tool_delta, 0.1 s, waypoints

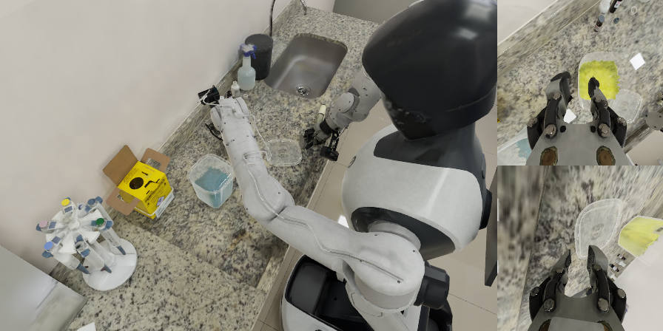R 222 956 809, -57 82 -5, -82 -58 -6, 30. L -101 846 820, -19 78 60, 90 -11 42, 31. Camera 996, 0 80 60, 100 0 0

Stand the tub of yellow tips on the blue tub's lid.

R500501501500500500501 L492500509500499500499
